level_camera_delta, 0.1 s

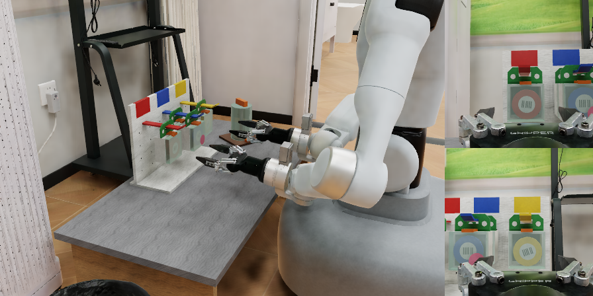R 40 486 1352, -93 -11 34, 34 0 94, 91. L -52 488 1147, -92 -14 37, 38 1 93, 92. Camera 877, 0 38 92, 100 0 0

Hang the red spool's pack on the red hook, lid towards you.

R500500500500500500501 L500500498500500500499
